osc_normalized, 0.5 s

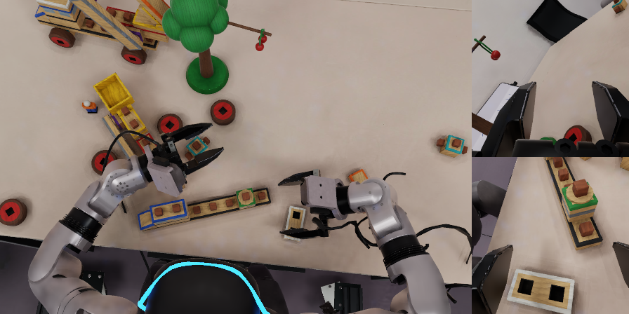R 224 -109 56, -10 84 -53, 99 9 -5, 84. L 318 32 139, 50 -87 -1, -62 -35 -70, 48. Camera 75 -31 917, 27 2 -96, 9 -100 0

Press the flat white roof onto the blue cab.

[-0.106, -0.226, -0.090, 0.029, -0.021, -0.205, -0.97, 0.000, 0.000, 0.000, 0.000, 0.000, 0.000, -0.13]
